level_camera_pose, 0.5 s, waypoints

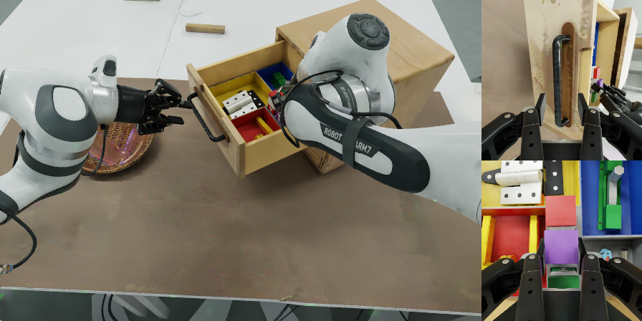R 113 582 577, -22 88 43, 89 1 45, 33. L -135 552 521, 72 58 38, 52 -82 26, 44. Camera 862, 0 82 57, 100 0 0
R528646394478588543589501545033 L466638380572558538552418526044

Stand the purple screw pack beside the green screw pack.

R529650393475586544589502546021
